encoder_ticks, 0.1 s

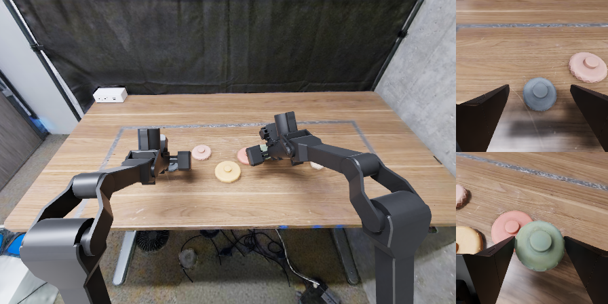R joints 14 126 91 -11 -5 -4, 556 -99 56, 66 25 -71, 35 -94 -1, 62. L joints -1 114 70 3 0 0, 527 247 58, 75 0 -66, 0 -100 -1, 81. Camera 15 40 622, 69 -1 -72, -2 -100 -1
2203,3476,3081,1922,1990,1997,62,2041,3346,2847,2082,2044,2047,81

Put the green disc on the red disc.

2211,3483,3090,1925,1997,2002,52,2041,3346,2847,2082,2044,2047,81
